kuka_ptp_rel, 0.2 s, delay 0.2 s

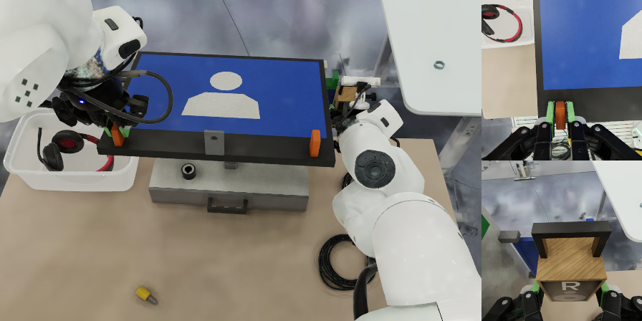R joints -118 -25 120 -121 -22 194 45, 747 -288 212, 87 -3 -50, -4 -100 0, 57. L joints -26 -8 -4 -83 5 86 -25, 468 160 463, 21 -1 -98, -4 -100 0, 14. Camera 24 -54 1009, 58 2 -82, 3 -100 0

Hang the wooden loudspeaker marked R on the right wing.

R: PTP_REL {A1 -0.25, A2 -0.59, A3 0.22, A4 -0.08, A5 0.19, A6 0.49, A7 0.21}
R: GRIP(16.7)
L: GRIP(0.3)
